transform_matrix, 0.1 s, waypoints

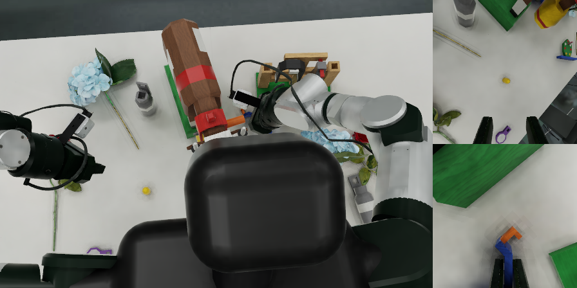R 390 -116 17, 15 31 -94, 90 -44 0, 8. L 249 289 232, 0 -49 -87, -54 -73 41, 35. Camera 60 26 1192, 22 -2 -98, -8 -100 0
right matrix: 0.411 0.900 0.146 0.390 0.845 -0.437 0.309 -0.116 0.342 -0.004 -0.940 0.017; gripper: 0.008
left matrix: 0.839 -0.544 0.000 0.249 -0.473 -0.730 -0.493 0.289 0.268 0.414 -0.870 0.232; gripper: 0.035

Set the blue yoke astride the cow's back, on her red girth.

right matrix: 0.401 0.904 0.147 0.389 0.849 -0.427 0.310 -0.118 0.343 0.000 -0.939 0.035; gripper: 0.000
left matrix: 0.937 -0.346 -0.050 0.268 -0.318 -0.783 -0.534 0.274 0.146 0.516 -0.844 0.255
